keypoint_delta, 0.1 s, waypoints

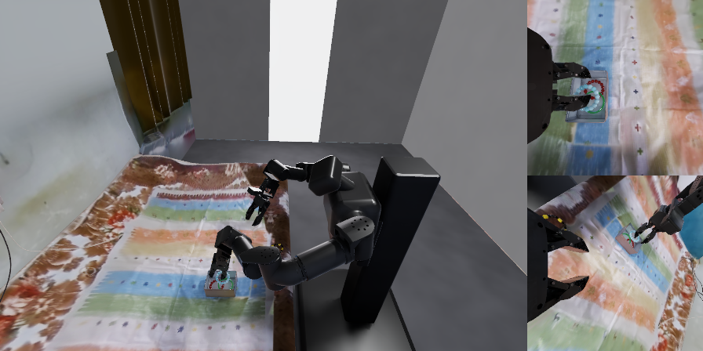R -74 986 1049, -47 81 -36, -60 1 80, 30. L -228 1071 762, -24 96 15, 97 25 -2, 8. Camera 1173, 0 54 84, 100 0 0

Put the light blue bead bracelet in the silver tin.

R500500500498500503503500496 L499541500495498498511502499
